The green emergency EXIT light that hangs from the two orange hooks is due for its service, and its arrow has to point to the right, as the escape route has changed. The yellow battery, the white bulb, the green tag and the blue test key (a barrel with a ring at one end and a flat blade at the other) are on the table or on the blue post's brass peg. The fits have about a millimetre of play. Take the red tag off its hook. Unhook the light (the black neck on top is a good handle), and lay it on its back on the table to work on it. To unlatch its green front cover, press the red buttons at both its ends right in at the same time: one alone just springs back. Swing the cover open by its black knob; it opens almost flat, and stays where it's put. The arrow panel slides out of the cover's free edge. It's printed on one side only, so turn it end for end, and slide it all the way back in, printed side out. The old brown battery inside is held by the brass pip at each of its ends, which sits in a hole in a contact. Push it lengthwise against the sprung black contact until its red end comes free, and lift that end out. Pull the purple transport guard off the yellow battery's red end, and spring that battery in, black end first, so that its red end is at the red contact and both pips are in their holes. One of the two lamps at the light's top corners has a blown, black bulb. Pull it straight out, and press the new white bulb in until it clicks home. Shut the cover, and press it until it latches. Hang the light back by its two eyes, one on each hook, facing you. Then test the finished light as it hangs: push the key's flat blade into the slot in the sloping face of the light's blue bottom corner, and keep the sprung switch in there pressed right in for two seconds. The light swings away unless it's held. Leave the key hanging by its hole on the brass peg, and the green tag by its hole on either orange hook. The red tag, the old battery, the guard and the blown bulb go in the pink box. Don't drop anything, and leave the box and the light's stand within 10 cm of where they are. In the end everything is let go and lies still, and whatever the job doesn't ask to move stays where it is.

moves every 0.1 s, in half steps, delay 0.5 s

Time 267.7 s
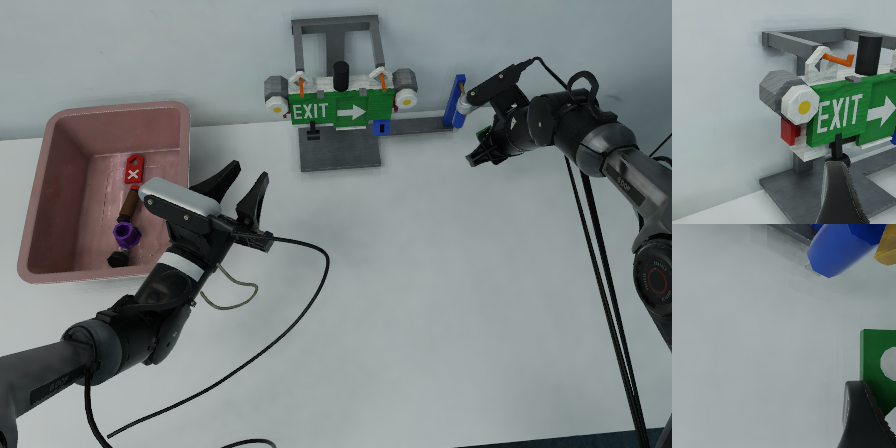C563 R565662367499587549583473548027 L473630334544503590590501456036

R478482476501458468490
R478480478501460468490
R480480480503460466490
R478478482503460466490
R479478484503458466490
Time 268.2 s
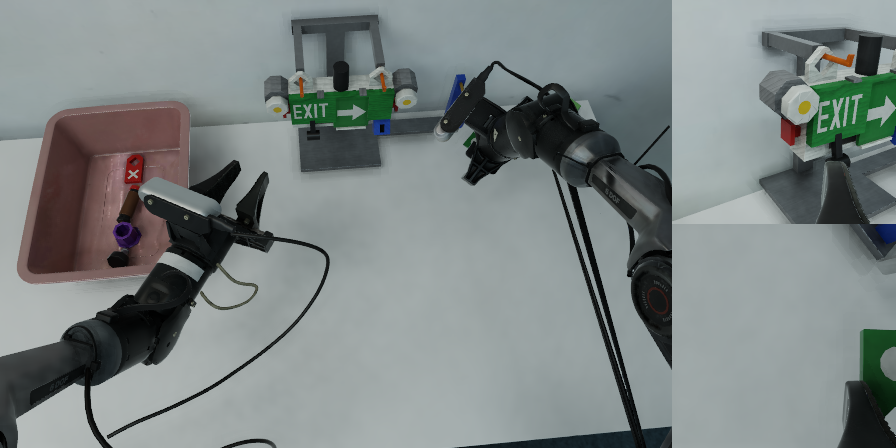C563 R559659363503586550558457569027 L473630334544503590590501456036

R479476486503458466490
R479476488503460466490
R479476488505460466490
R479476488505460466490
R479476488505460466490
